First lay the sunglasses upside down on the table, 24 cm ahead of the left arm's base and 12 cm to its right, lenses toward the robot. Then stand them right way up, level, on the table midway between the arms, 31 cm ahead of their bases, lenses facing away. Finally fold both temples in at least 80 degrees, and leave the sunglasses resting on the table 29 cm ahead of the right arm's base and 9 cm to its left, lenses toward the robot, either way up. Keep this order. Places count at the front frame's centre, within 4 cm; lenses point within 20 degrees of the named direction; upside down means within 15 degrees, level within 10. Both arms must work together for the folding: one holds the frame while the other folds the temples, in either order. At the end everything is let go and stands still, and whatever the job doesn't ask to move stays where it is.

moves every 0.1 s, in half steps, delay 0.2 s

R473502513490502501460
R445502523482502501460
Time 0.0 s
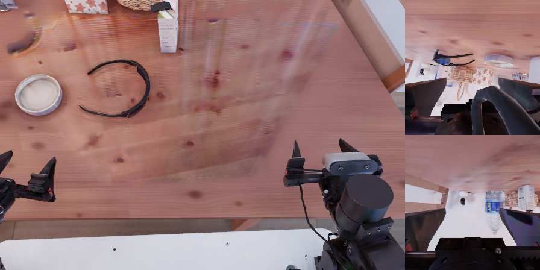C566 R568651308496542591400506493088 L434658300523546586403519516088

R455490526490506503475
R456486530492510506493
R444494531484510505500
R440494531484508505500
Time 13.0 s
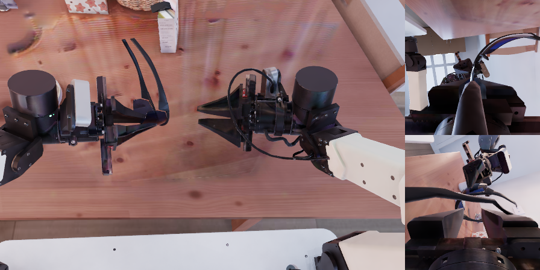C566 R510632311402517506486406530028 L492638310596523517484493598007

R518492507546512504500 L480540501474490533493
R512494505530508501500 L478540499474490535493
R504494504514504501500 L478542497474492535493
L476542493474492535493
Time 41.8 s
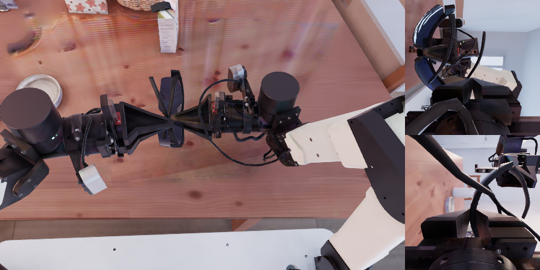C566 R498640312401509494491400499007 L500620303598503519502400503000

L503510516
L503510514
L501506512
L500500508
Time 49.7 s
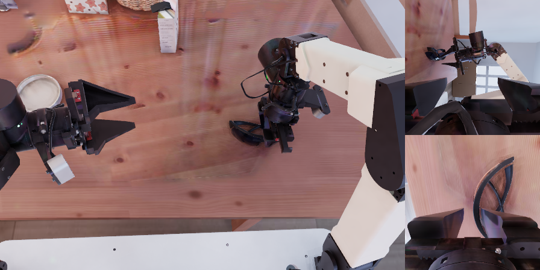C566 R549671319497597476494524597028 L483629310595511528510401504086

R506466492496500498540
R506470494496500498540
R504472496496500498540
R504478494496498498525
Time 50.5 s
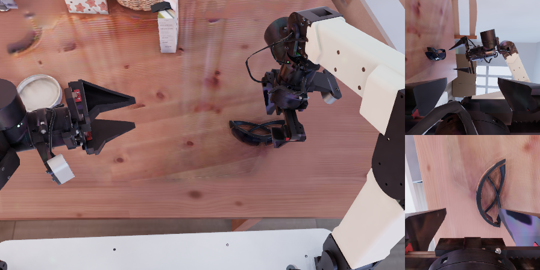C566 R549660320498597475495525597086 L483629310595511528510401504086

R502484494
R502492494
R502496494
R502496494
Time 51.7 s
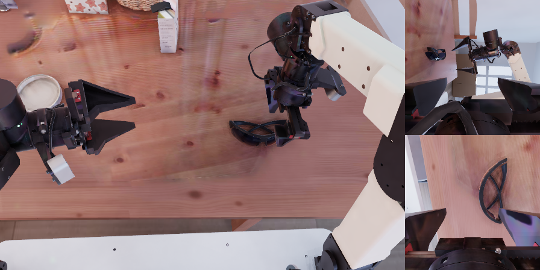C566 R550657319498597474495526596086 L483629310595511528510401504086

hold
hold
hold
hold
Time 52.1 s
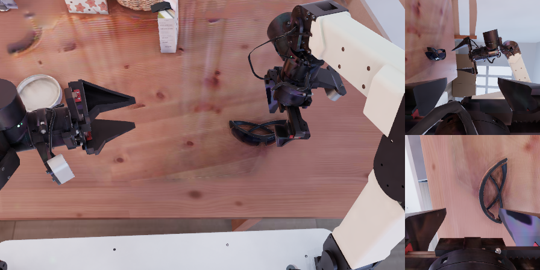C566 R550657319498597474495526596086 L483629310595511528510401504086

hold
hold
hold
hold
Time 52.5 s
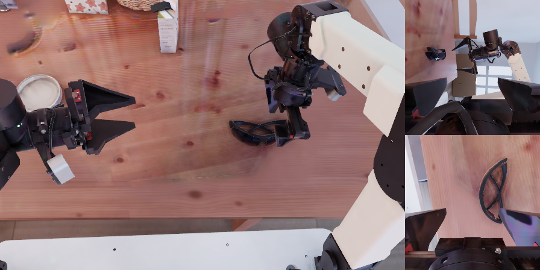C566 R550657319498597474495526596086 L483629310595511528510401504086

done
